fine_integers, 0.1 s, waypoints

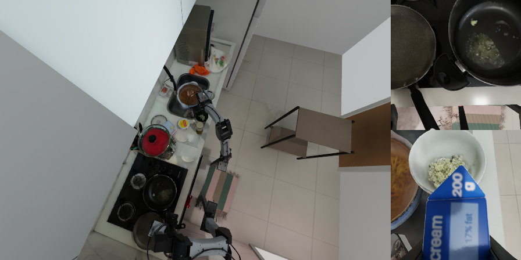R 294 -645 138, -4 -63 -78, -100 2 4, 37. L 282 270 315, 47 -1 -88, -2 -100 1, 98. Camera 203 -42 1222, 9 -28 -95, -95 -31 0
29378,-64496,13804,18117,-18186,6007,3686,28223,27006,31459,30355,-229,7670,9820

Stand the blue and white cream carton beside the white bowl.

30424,-65375,11655,18369,-18050,6516,2668,28217,27003,31465,30352,-230,7671,9820
